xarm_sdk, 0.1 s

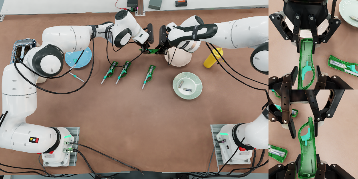R 574 -105 81, 5 53 -85, 99 -10 0, 37. L 571 -45 105, 0 -45 -89, -100 2 -1, 46. Camera -40 44 1050, 33 1 -95, -2 -100 -2
right.set_servo_cartesian([574.3, -105.3, 81.0, -179.9, -32.3, 84.1])
right.set_gripper_position(359)
left.set_servo_cartesian([570.8, -45.1, 104.7, -179.5, -27.0, -91.2])
left.set_gripper_position(440)

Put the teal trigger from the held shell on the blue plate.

right.set_servo_cartesian([574.4, -105.2, 80.9, -179.9, -32.2, 84.1])
right.set_gripper_position(5)
left.set_servo_cartesian([573.2, -50.1, 98.1, -179.8, -27.6, -91.1])
left.set_gripper_position(443)
